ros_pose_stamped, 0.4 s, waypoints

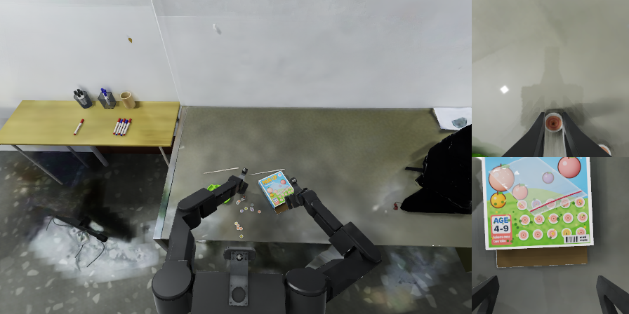R 483 -269 112, 38 19 -90, 43 -90 -1, 85. L 582 16 13, 25 -12 -96, -42 -91 0, 15. Camera -82 -12 1330, 56 4 -83, 4 -100 -2
right_pose: {position: {x: 0.4829, y: -0.2686, z: 0.1122}, orientation: {x: -0.952, y: -0.213, z: -0.212, w: 0.053}}
right_gripper: {position: 0.0851}
left_pose: {position: {x: 0.5818, y: 0.0160, z: 0.0131}, orientation: {x: 0.966, y: -0.215, z: 0.138, w: 0.031}}
left_gripper: {position: 0.0152}

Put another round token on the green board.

right_pose: {position: {x: 0.4830, y: -0.2688, z: 0.1121}, orientation: {x: -0.952, y: -0.213, z: -0.212, w: 0.052}}
right_gripper: {position: 0.0860}
left_pose: {position: {x: 0.5769, y: 0.0212, z: 0.0650}, orientation: {x: 0.966, y: -0.221, z: 0.130, w: 0.029}}
left_gripper: {position: 0.0000}
